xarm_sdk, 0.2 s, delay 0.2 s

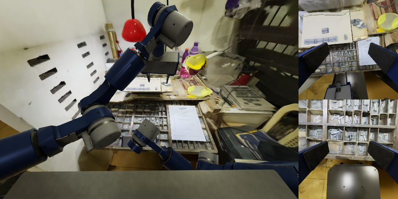R 409 45 -61, 52 0 -86, 0 -100 0, 86. L 580 -48 236, 50 -8 -87, -16 -99 0, 86. Base. Head 0 42. Camera 113 -2 513, 75 0 -66, 0 -100 -1
right.set_servo_cartesian([408.8, 44.5, -60.6, -179.9, -31.2, -0.1])
right.set_gripper_position(850)
left.set_servo_cartesian([580.0, -47.6, 236.3, 180.0, -30.1, -9.0])
left.set_gripper_position(850)
base.move(0.0, 0.0, 0.0)
head.move(0.0, 41.9)

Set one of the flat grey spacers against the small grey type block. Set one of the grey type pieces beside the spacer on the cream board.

right.set_servo_cartesian([408.8, 44.4, -60.8, -179.9, -31.2, -0.3])
base.move(20.6, -2.3, 0.0)
